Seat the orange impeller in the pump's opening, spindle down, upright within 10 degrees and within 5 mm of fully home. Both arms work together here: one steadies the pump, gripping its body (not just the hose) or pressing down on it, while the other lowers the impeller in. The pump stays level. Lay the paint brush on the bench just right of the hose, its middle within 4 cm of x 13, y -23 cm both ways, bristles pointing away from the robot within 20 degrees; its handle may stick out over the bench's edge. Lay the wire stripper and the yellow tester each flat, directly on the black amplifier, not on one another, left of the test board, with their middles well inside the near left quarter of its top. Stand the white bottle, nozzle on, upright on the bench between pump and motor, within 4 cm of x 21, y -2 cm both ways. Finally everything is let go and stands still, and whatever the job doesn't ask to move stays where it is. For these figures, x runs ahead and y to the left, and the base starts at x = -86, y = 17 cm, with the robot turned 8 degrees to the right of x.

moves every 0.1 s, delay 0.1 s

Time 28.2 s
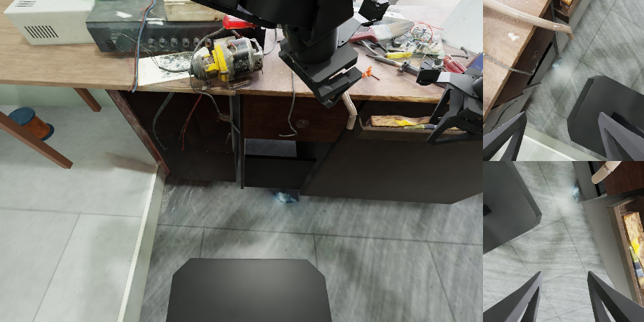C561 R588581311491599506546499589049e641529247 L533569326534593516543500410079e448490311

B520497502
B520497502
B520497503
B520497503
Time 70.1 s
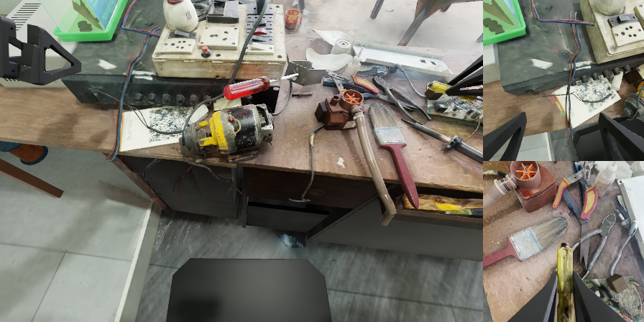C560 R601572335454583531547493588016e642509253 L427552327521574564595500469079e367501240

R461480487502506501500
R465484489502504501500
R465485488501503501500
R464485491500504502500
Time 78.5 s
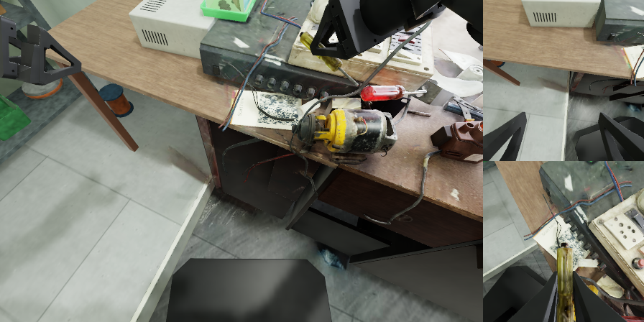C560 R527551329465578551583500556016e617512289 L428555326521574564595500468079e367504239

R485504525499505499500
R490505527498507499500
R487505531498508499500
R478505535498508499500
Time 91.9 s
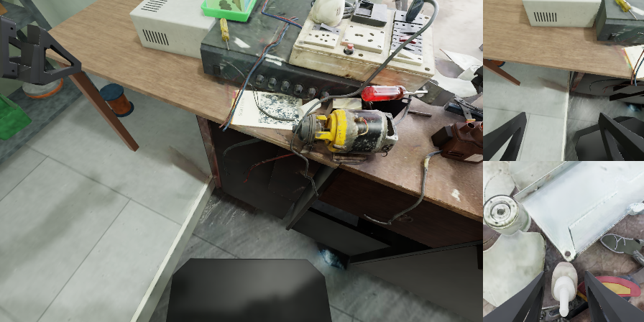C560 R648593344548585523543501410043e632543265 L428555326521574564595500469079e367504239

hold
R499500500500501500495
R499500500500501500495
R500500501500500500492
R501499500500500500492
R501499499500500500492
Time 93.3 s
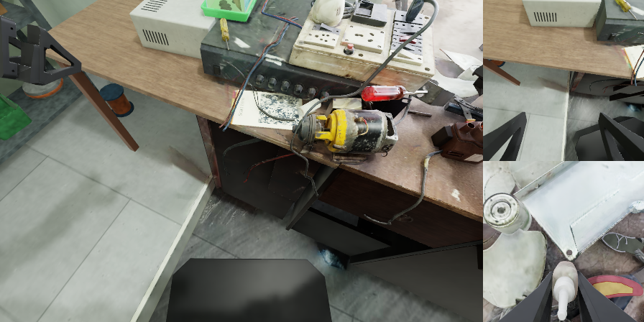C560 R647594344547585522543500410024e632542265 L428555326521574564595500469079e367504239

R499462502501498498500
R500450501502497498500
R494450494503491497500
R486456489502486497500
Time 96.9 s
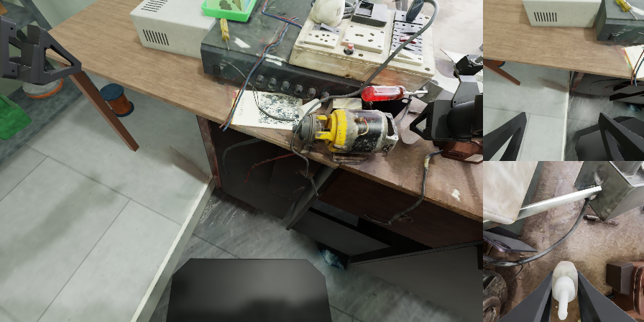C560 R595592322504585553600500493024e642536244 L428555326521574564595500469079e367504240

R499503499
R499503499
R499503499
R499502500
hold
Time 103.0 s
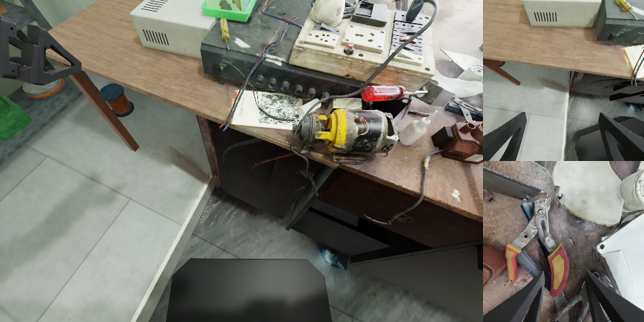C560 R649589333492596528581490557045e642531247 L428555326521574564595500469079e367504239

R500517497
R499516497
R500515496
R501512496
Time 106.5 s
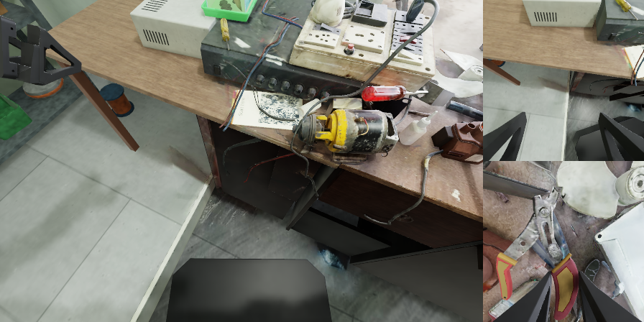C560 R646579330491596525584494554029e644527243 L428555326521574564595500469079e367504239

R453451484512497505490
R454463483510496503490
R458468487510496503490
R460471487509496504490
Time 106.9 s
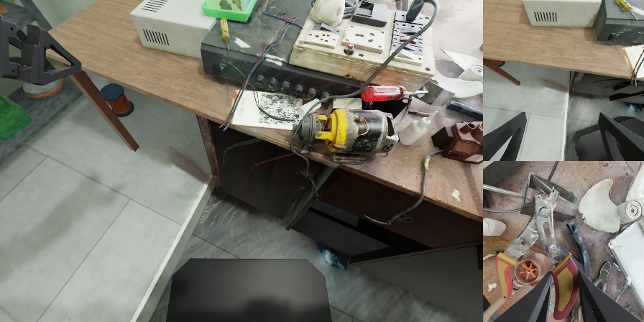C560 R632565326485591538586493551029e646518231 L428555326521574564595500469079e367504240

R474478490506497501490
R472479493506497501490
R464480496507498503490
R457478492507496503490
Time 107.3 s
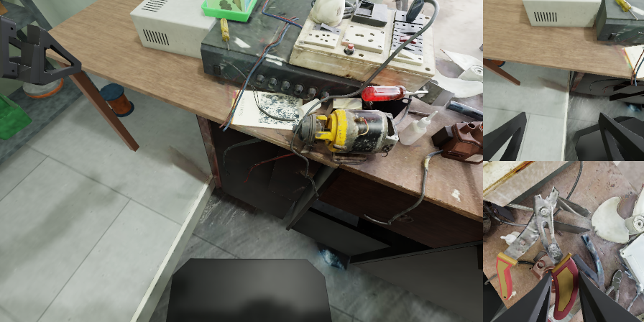C560 R621560324481588544586493550029e646514227 L428555326521574564595500469079e367504240

R469481493505496502490
R470482494505496501490
R466482496507498502490
R456481494508495503490
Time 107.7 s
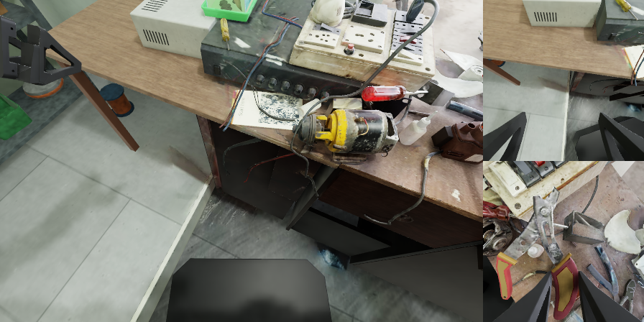C560 R610557323478585548586494550029e646514226 L428555326521574564595500469079e367504240

R466484494505495502490
R466484496505496502490
R460483499507497503490
R449482498508494504490
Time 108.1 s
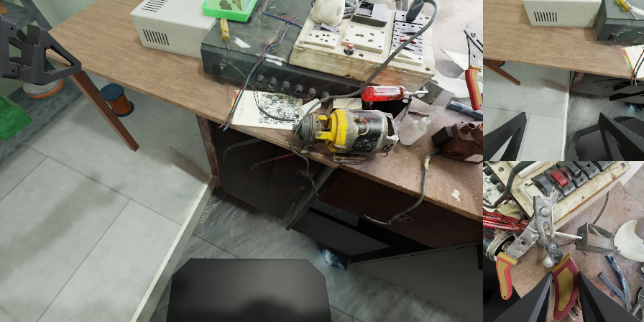C560 R600555322476582552586494550029e646514226 L428555326521574564595500469079e367504240

R461482498507494502490
R464482502506496501490
R463483507505499501490
R450482508506497502490
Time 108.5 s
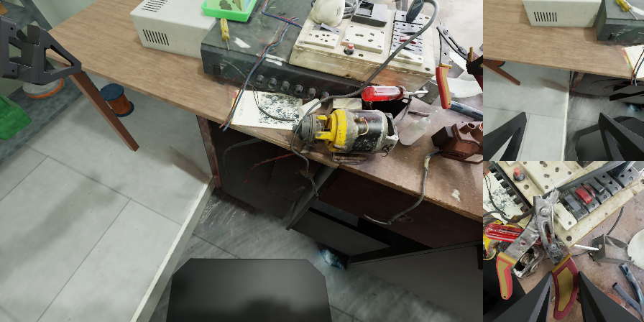C560 R588554322474580554587495550029e646520232 L428555326521574564595500468079e367504240

R463483503505496501490
R464486503504496501490
R466490508502500500490
R451489510502498502490
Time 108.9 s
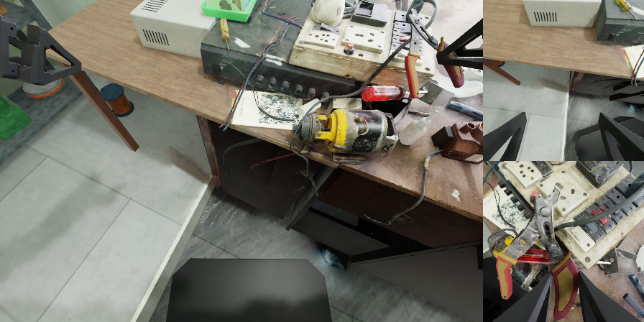C560 R577553326475579556588494547029e643528244 L428555326521574564595500468079e367504240

R463489505503497501490
R466488505503497500490
R467489508502501499490
R453488510502498501490e475493548
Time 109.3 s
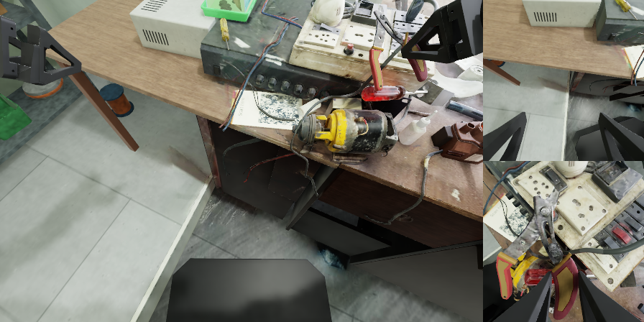C560 R565553330477580555589495544029e637535259 L428555326521574564595500468079e367504239

R466490506502497500490e485483532
R473488506503499499490
R469490509501501500490
R455491510501498500490
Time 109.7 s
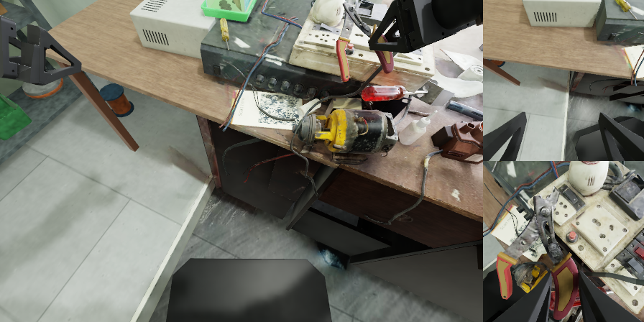C560 R553552333478580555590496543029e630533273 L428555326521574564595500468079e367504239

R470489510e479478529
R475490511501501500490e480472526
R477490515501504498490
R463492517501503499490
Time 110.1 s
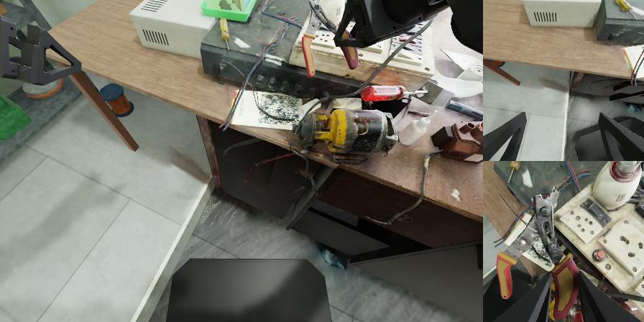C560 R541552337478581554591497541029e620528286 L428555326521574564595500468079e367504239

R472493510e475479523
R479493517499503500490e478474519
R485493525497507499490
R476497528496507500490
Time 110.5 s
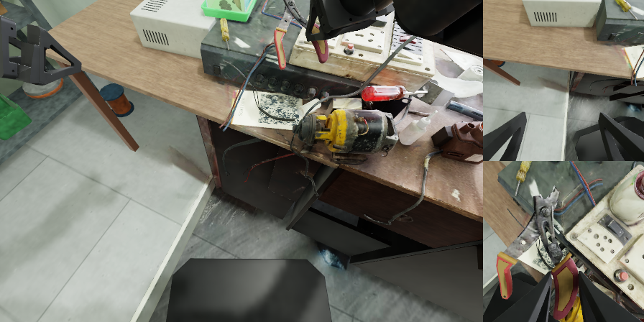C560 R531554343481583552593498536029e609524296 L428555326521574564595500468079e367504240

R476500528494508500490
R482500532493510500490e467478518
R484498536494511501490e467474516
R486496538495511499490
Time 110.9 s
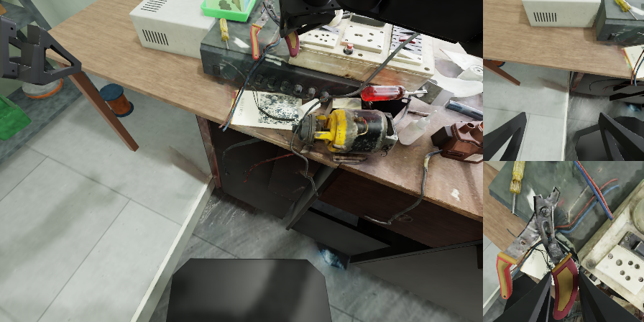C560 R522559353486589543597503525029e595521304 L428555326521574564595500469079e367504239

R485500535493511500490
R485503533493510500490
R490507531492510501490
R496510529491511501490e471487507
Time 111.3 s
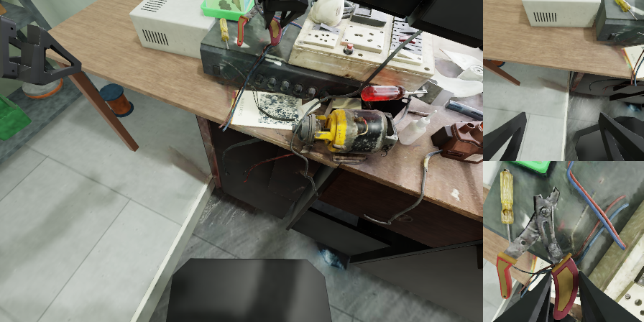C560 R516563365491593535599505512029e582519309 L428555326521574564595500469079e367504239

R499510525492510501490e475486506
R504504522496508499490
R502499516497506501490
R501500511497504501490
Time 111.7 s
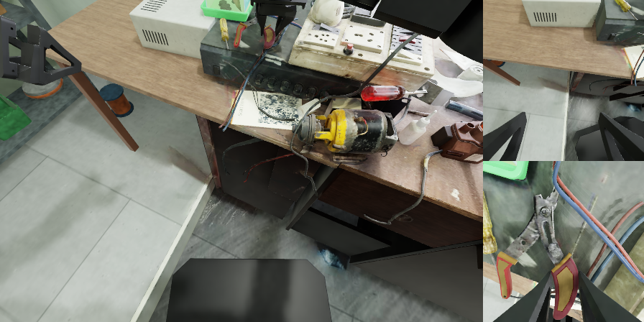C560 R516571373494597524600507500029e573518312 L428555326521574564595500469079e367504239

R499501508497503502490
R498501506498502502490e492491501
R498500503e494489501
R501495505
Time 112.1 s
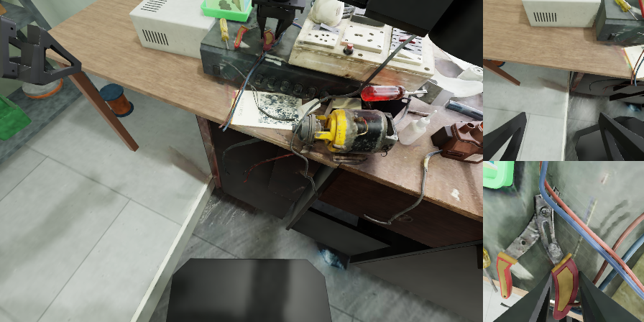C560 R516575375492598518599509495029e571518312 L428555326521574564595500469079e367504239

R498491506
R497494505501500500490
R497497503
R497496503
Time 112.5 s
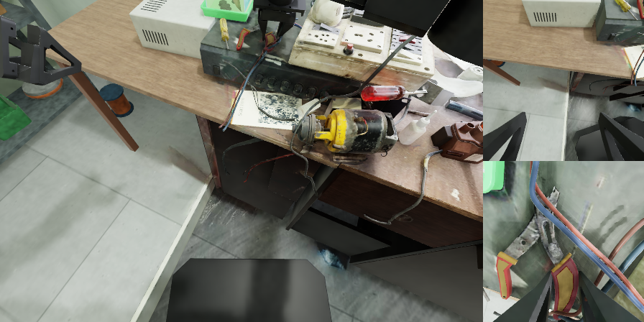C560 R517576376493598519600508494029e570518312 L428555326521574564595500469079e367504239

R497495502
R498495501
R498495501
R497495500
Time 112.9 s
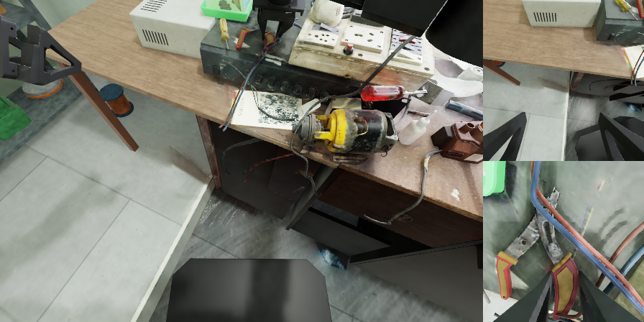C560 R517576377493598519600508494029e570518312 L428555326521574564595500469079e367504239

R497495500
R497495500
R497496500
R498497500
R499497500
R500497501
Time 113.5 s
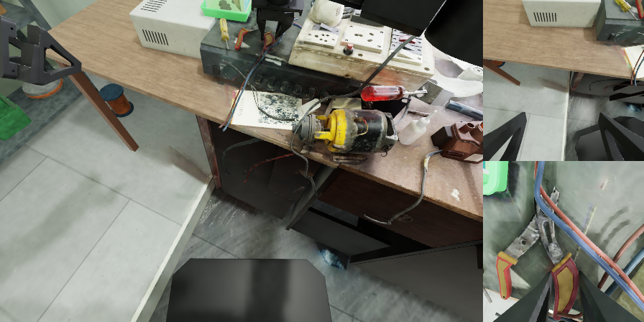C560 R517576376493598519600508495029e569518312 L428555326521574564595500469079e367504239

R500497501
R500497501
R500497501
R500497501
R500498501
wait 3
R500499500500500500514
R500499500500501500512
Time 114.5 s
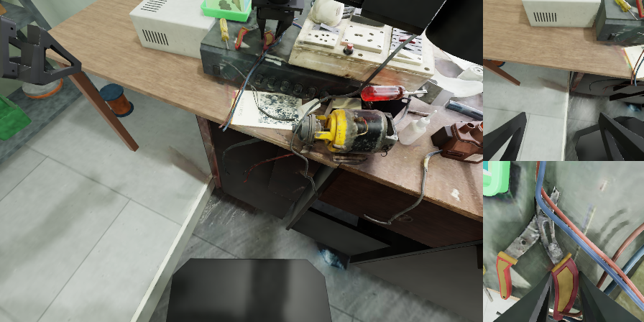C560 R517576376493598519600508495029e569518312 L428555326521574564595500469079e367504239

R500499500500500500510
hold
hold
hold
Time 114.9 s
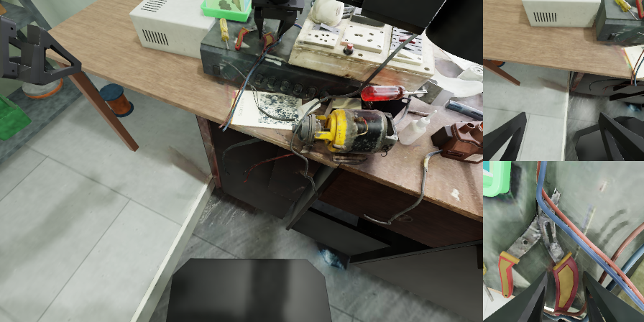C560 R517576377493598520600508495039e569517312 L428555326521574564595500469079e367504239

hold
R499486496
R498471492502499500500
R495463487508496499500
R493467479511493498500
R495476473514491497500
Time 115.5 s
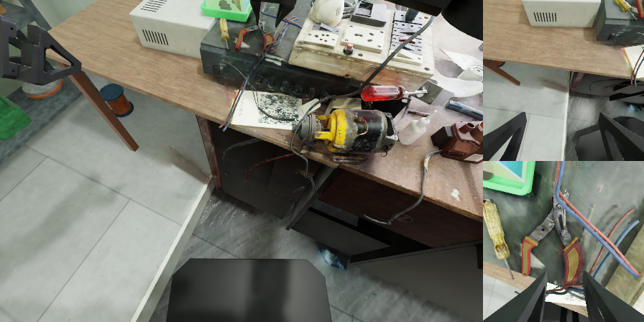C560 R514565373494597525600507496039e571512312 L428555326521574564595500469079e367504239

R492478470516489497500
R489478466516487497500
R489477466516488496500
R496488478509492497500
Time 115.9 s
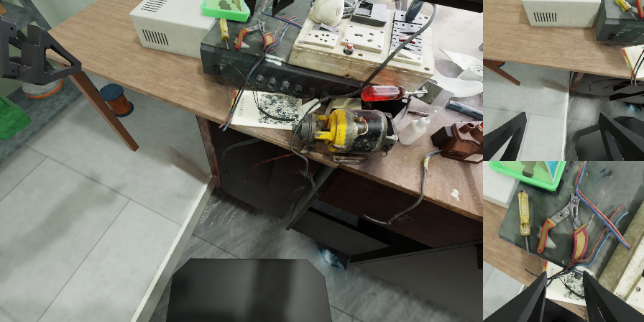C560 R510555364494589545600503508039e576509311 L428555326521574564595500469079e367504239

R500497490503496499500
R507503498
R508503500
R507503499
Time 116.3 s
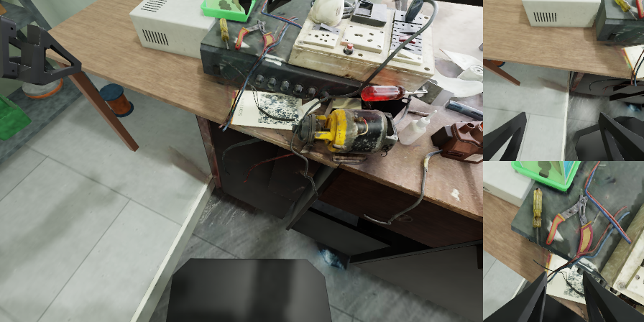C560 R508553360493587550599501513039e577507310 L428555326521574564595500469079e367504239

R507503499
R505502500
R502502499
R501502499
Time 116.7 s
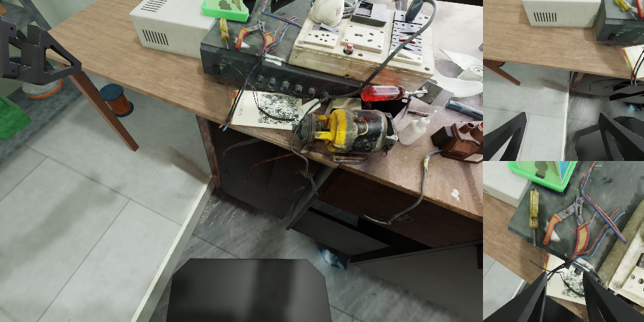C560 R509553360493586550599501512039e578507310 L428555326521574564595500469079e367504239

R501502499
R501502500
R501502500
hold
hold
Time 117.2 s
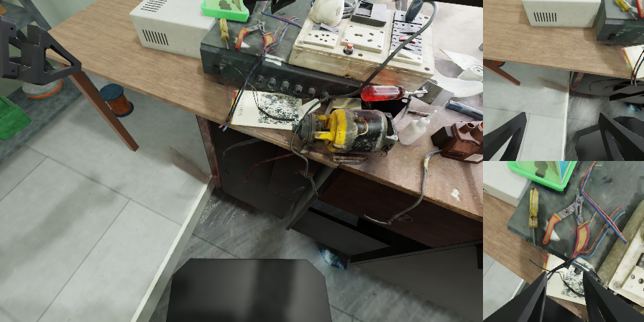C560 R509553360493586550599501513039e578507310 L428555326521574564595500469079e367504239

hold
hold
hold
hold
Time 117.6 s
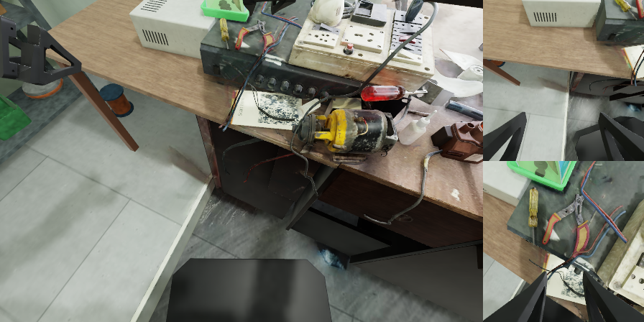C560 R509553360493586550599501513039e578507310 L428555326521574564595500469079e367504239

hold
hold
hold
hold
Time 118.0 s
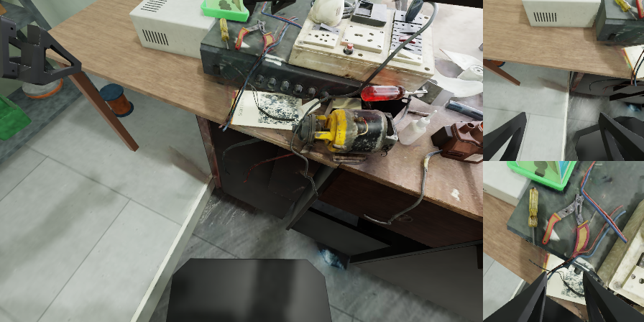C560 R509553360493586550599501513039e578507310 L428555326521574564595500469079e367504239

hold
hold
hold
hold
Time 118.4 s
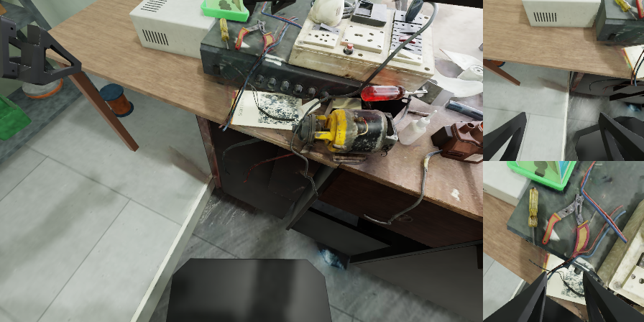C560 R509553360493586550599501513039e578507310 L428555326521574564595500469079e367504239

done
